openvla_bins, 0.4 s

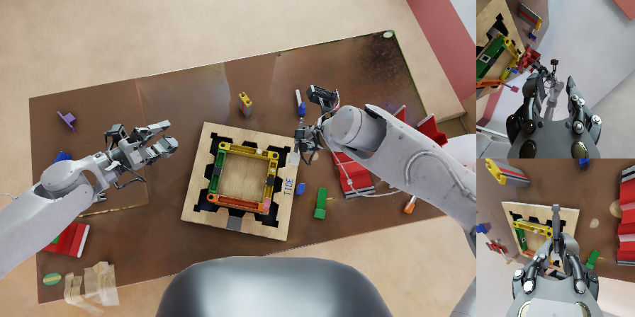R 162 -48 933, -35 3 94, 91 23 33, 11. L -165 -61 830, 80 -50 33, -18 -73 -66, 39. Camera 1005, 0 -28 -96

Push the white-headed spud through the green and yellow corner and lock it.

115 124 116 136 116 153 0 162 137 117 141 138 138 84
